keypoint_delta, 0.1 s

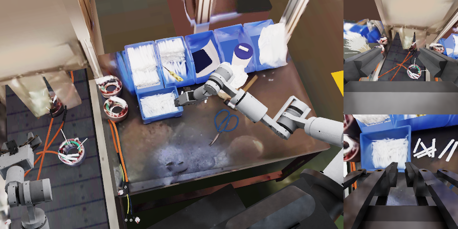R 39 1385 655, -31 92 25, 94 24 25, 15. L -536 1118 389, -35 65 68, 90 3 44, 74. Base. Camera 1506, 0 92 40, 100 0 0

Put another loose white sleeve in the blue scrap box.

R510514528512507498523506492 L500500500 B500500500
